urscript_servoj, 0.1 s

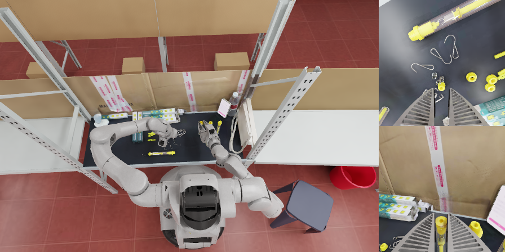R joints -86 -34 -23 -139 39 -39 -34, 520 -71 164, 87 24 -43, 25 -97 -2, 22. L joints -16 52 114 -112 59 -33 -42, 496 122 54, 31 -14 -94, 42 91 0, 26. Camera -173 45 1453, 46 -2 -89, -5 -100 0
servoj([-1.4979, -0.5847, -0.3992, -2.4264, 0.6859, -0.6893, -0.5975]) # right
rq_move(209) # right
servoj([-0.2781, 0.9073, 1.9818, -1.9492, 1.0372, -0.5699, -0.7381]) # left
rq_move(199) # left

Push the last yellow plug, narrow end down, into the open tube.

servoj([-1.5017, -0.5853, -0.4064, -2.4242, 0.6780, -0.6803, -0.5950]) # right
rq_move(222) # right
rq_move(195) # left
